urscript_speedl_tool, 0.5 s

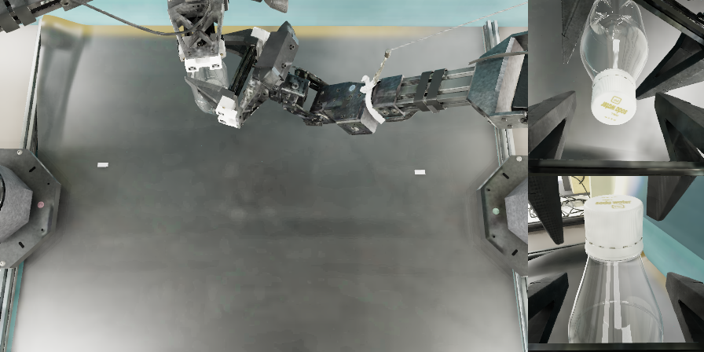R -102 671 375, -93 1 37, 37 0 93, 67. L -94 616 371, -3 100 -1, 14 -1 -99, 54. Camera 823, -1 96 27, 100 1 0

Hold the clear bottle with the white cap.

speedl(in_tool([-0.004, -0.004, 0.000, 0.00, -0.01, -0.01]), a=5) # right
rq_move(182) # right
speedl(in_tool([-0.003, -0.005, 0.000, 0.00, 0.00, 0.00]), a=5) # left
rq_move(115) # left
